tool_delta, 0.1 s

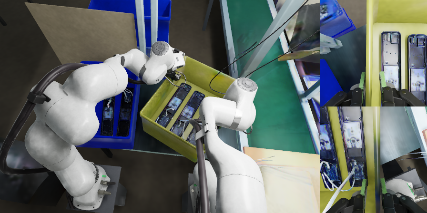R 298 873 379, -1 100 0, 85 1 -52, 22. L 76 883 663, 18 94 28, 87 -2 -49, 23. Camera 1148, 2 88 48, 100 -2 0

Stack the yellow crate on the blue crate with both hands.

R504489487497501485478 L455472469506504490477
